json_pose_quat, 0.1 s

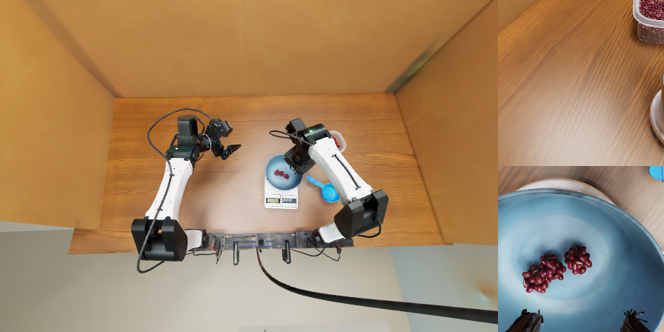R 282 -145 156, -6 1 -100, -78 -62 4, 42. L 385 105 240, 44 -77 -47, -87 -49 -1, 95. Camera 36 43 898, 33 0 -95, -2 -100 -1
{"right": {"position": [0.282, -0.145, 0.156], "rotation": [0.008, 0.901, -0.433, -0.028], "gripper": 0.042}, "left": {"position": [0.385, 0.105, 0.240], "rotation": [0.255, 0.738, -0.435, 0.449], "gripper": 0.095}}

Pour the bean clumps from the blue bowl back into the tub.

{"right": {"position": [0.301, -0.122, 0.158], "rotation": [0.023, 0.886, -0.462, -0.020]}, "left": {"position": [0.385, 0.105, 0.242], "rotation": [0.253, 0.736, -0.436, 0.452]}}
